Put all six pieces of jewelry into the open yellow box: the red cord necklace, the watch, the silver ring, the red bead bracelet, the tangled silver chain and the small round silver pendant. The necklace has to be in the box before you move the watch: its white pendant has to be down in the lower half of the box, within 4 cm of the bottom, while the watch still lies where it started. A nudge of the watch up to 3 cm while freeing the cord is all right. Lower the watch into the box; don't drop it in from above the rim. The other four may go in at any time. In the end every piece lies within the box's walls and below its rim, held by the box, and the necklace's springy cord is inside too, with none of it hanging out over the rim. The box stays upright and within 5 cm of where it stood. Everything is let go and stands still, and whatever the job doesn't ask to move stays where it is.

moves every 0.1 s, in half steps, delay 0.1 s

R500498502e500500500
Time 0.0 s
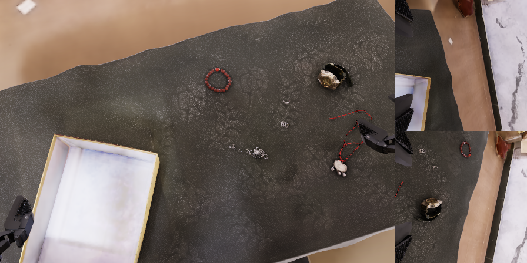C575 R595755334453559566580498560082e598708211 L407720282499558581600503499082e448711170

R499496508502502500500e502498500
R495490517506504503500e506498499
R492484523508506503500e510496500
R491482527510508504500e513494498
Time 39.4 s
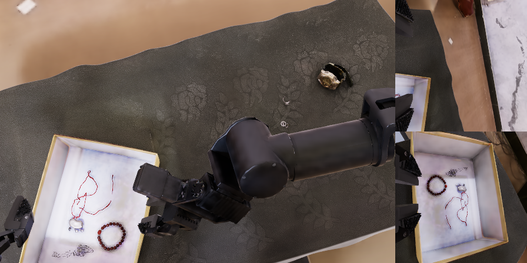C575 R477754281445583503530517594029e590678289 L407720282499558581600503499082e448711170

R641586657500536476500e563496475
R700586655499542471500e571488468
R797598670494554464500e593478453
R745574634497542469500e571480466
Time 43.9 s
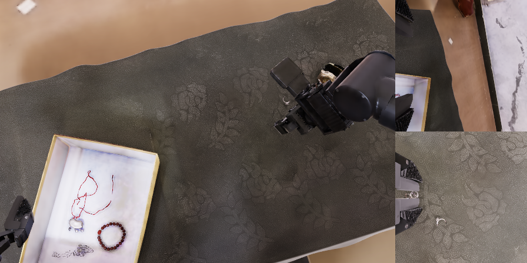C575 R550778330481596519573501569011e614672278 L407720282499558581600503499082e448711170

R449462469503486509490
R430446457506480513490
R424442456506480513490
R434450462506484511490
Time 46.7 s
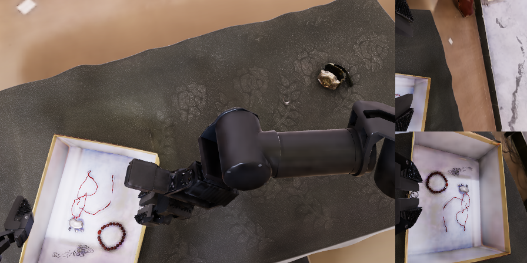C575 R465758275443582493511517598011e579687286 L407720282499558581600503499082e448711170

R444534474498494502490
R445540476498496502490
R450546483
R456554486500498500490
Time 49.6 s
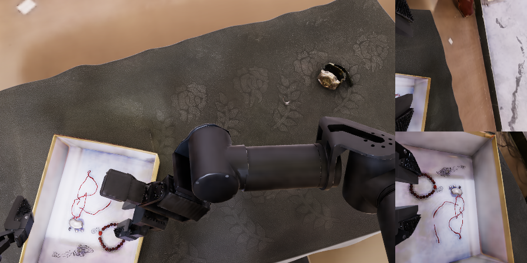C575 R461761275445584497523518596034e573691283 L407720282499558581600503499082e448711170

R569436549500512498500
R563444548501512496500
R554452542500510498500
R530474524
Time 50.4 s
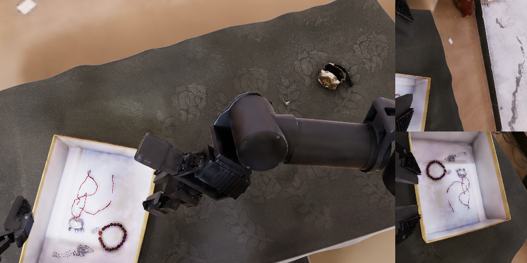C575 R475749285447585501532518593034e586685286 L407720282499558581600503499082e448711170

R512510514499504496500e504496501
R542538552494520489500e518490501
R589576609489542480500e538482501
R641602655488562474500e555474497
R690610681489576470500e564468495
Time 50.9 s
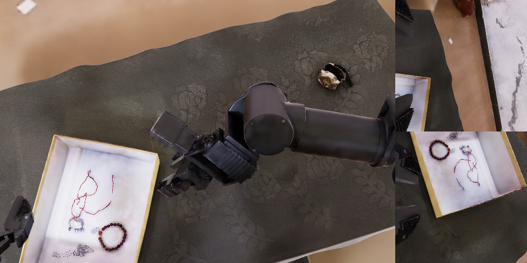C575 R491762303458591507557520580034e592682285 L407720282499558581600503499082e448711170

R731604689493584468500e564466493
R757584679497584469500e561466488
R756560648501574474500e555468487
R716536611504560478500e543474489
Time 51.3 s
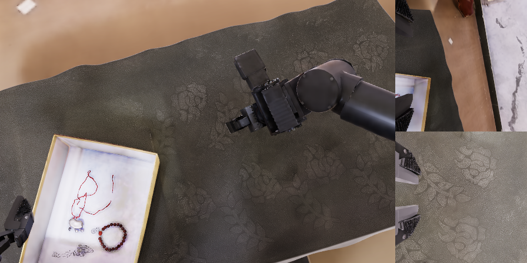C575 R540779338486597521594506535034e603676284 L407720282499558581600503499082e448711170

R639518563504538487500e526484492
R557506524503514494500e511492498
R511502504
hold
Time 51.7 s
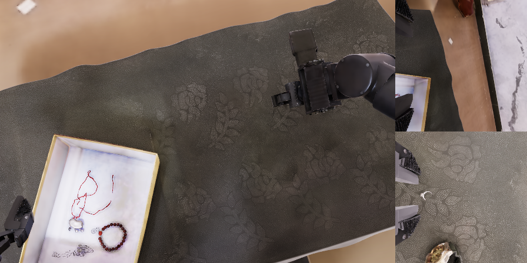C575 R557781346496597524598500519034e607674283 L407720282499558581600503499082e448711170

hold
hold
R501518506
R500538512
R502546513
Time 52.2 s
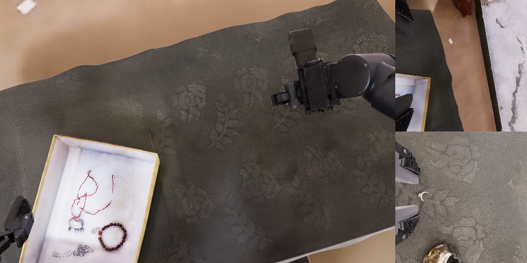C575 R556784348495597524598500519034e605675283 L407720282499558581600503499082e448711170

R504544511
R507532509
R505522505
R504514503
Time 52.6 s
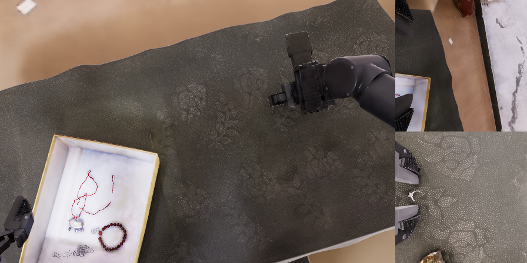C575 R557791350495597524598500519034e601678285 L407720282499558581600503499082e448711170

R502508500
R502504498
hold
hold
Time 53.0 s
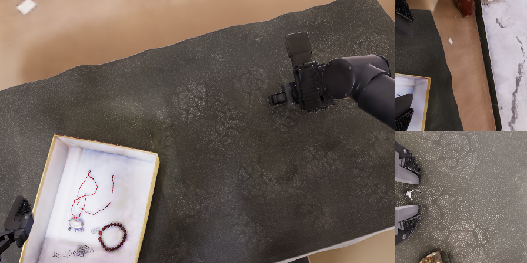C575 R557792350495597524598500519034e600678285 L407720282499558581600503499082e448711170

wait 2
R500502500498500500465
R500502500498500500465
R500504498500500500473
R501502492498500500482
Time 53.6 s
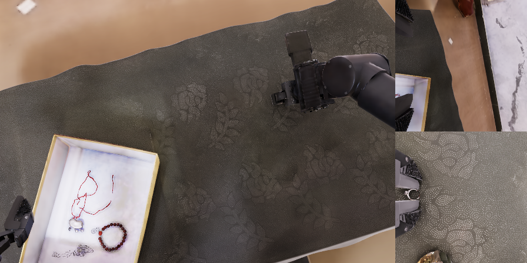C575 R557791350495597524598500519018e600678285 L407720282499558581600503499082e448711170

R503500494498500500482
R503500494498500500482
R503484496
R503470496
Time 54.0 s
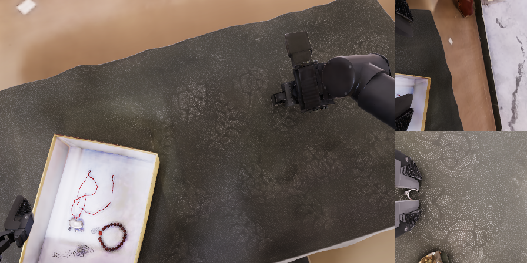C575 R557791349496597523598500519018e601677285 L407720282499558581600503499082e448711170

R499450504
R497440504
R497460504
R498486502
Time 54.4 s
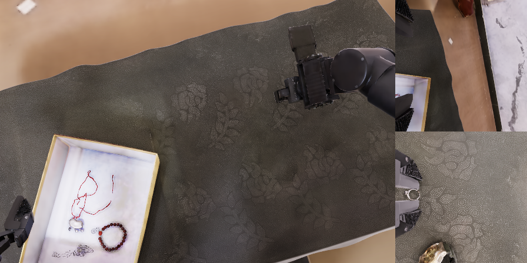C575 R557781350496597524598500519018e604674285 L407720282499558581600503499082e448711170

hold
hold
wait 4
R474482487499504504490
R448464475497506508490
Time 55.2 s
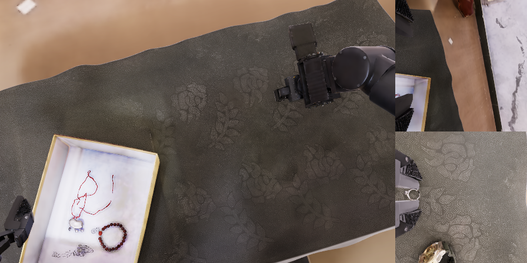C575 R556780348496597523599500517018e605674284 L407720282499558581600503499082e448711170

R423448466496506511490
R415440463496508513490
R417442463496508513490
R423446466496508511490
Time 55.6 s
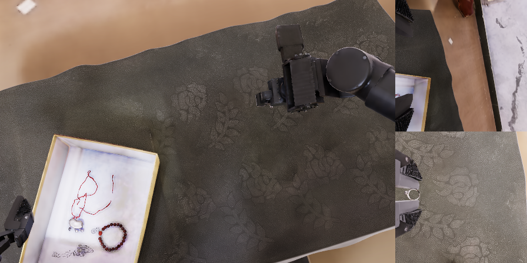C575 R540769340489598519599509511018e607673283 L407720282499558581600503499082e448711170

R434456472498506510490
R438462473499506508490
R438468471497506508490
R436470471496504510490
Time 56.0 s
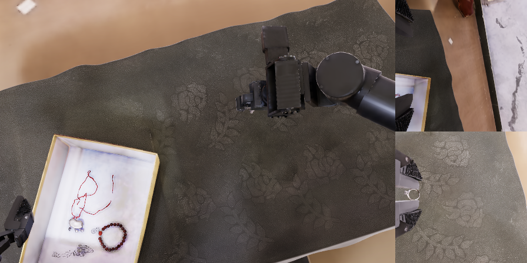C575 R528761334484597518599515505018e606674283 L407720282499558581600503499082e448711170

R438474473496504510490
R436476471497506508490
R434480470497506508490
R433484468496506510490
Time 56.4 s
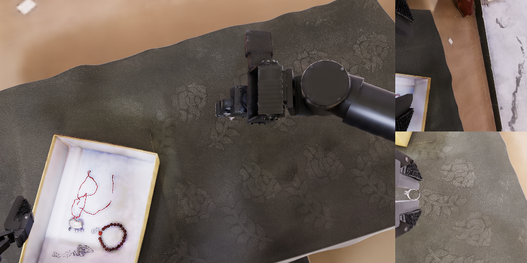C575 R515756328480597516598520501018e603677284 L407720282499558581600503499082e448711170

R434488468497506508490
R435490466497504508490
R433492466496504510490
R434496468497506508490
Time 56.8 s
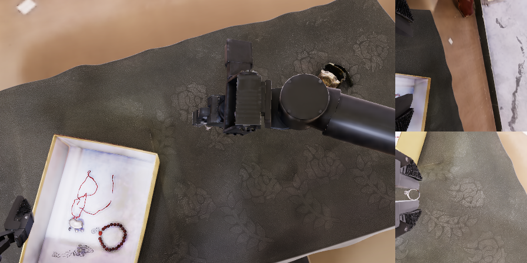C575 R503754322475596514597526496018e598681284 L407720282499558581600503499082e448711170

R434498468497506508490
R435500466497504508490
R437502467497504506490
R435500466497506508490
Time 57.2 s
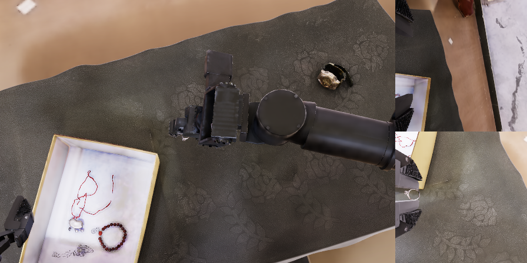C575 R490754316471595513595530492018e590686284 L407720282499558581600503499082e448711170

R435500466497506508490e461512503
R437500467497504506490e459510505
R434498468497504508490
R436500471497506508490
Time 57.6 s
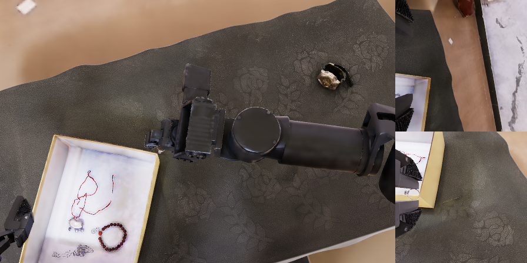C575 R476753309467594512593535487018e582689283 L407720282499558581600503499082e448711170

R438504469497506506490
R437502467497506506490
R438506469497506506490
R438510471495506505490e454508496
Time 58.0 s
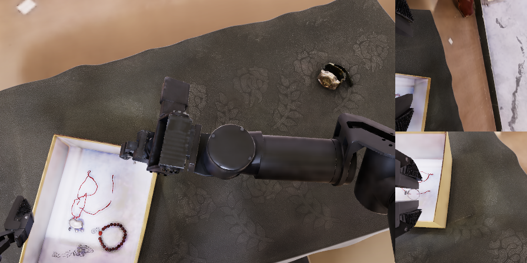C575 R464754302463592511591539483018e573693282 L407720282499558581600503499082e448711170

R440520473495506505490e454506496
R443526478499504506490
R452542484499504504490
R458554487
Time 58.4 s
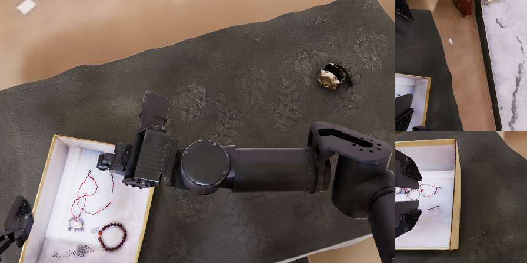C575 R452759297459591510588542479018e563695280 L407720282499558581600503499082e448711170

R470564495498502500490
R480568500
R487572504
R486572502
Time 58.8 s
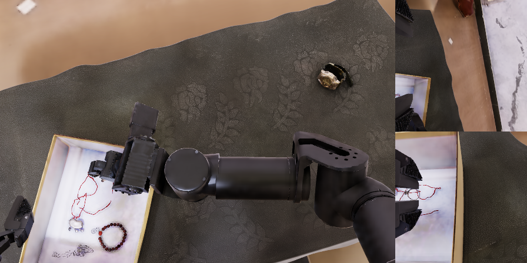C575 R446772297459590510588543478018e556697276 L407720282499558581600503499082e448711170

R487568502
R489566502
R491552503
R496542501
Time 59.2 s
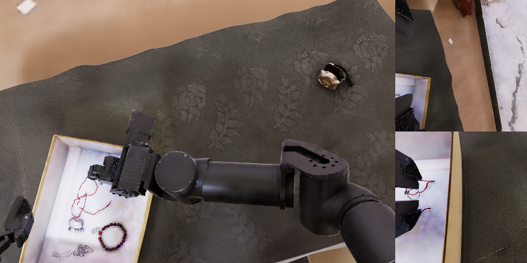C575 R443784297459591510588542478018e550698274 L407720282499558581600503499082e448711170

R498522502500502500517
R498508500500500500517e495494505
R498502500502500500515e497492508
R499500506502500500507
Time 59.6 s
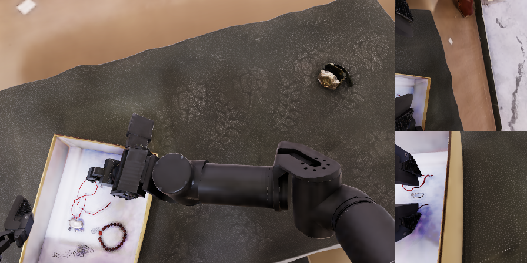C575 R443787297459591510588542478032e548698273 L407720282499558581600503499082e448711170

hold
R501498506
R501500504
hold
